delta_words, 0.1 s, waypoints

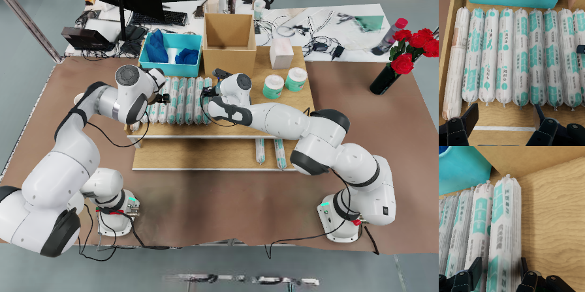R -63 1023 808, -45 79 41, 87 49 0, 52. L -277 866 655, 0 91 40, 100 1 0, 71. Camera 1223, -1 89 45, 100 1 0

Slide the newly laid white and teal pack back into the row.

R left 2 down 3 near 2 tipaway 0 open 1 L right 0 tipleft 1 close 1
